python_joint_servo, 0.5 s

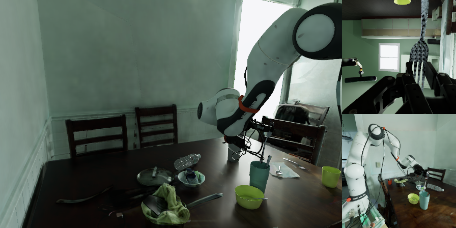R joints -1 21 -20 -114 -62 94 134, 406 397 318, 77 -58 -27, 60 80 -1, 25. Camera -563 163 573, 75 62 -22, 64 -77 2
arm.servo_j([-0.021, 0.374, -0.357, -1.982, -1.088, 1.641, 2.342])
arm.gripper.move(0.025)

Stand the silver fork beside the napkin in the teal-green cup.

arm.servo_j([-0.054, 0.577, -0.328, -1.955, -1.050, 1.750, 2.487])
arm.gripper.move(0.000)
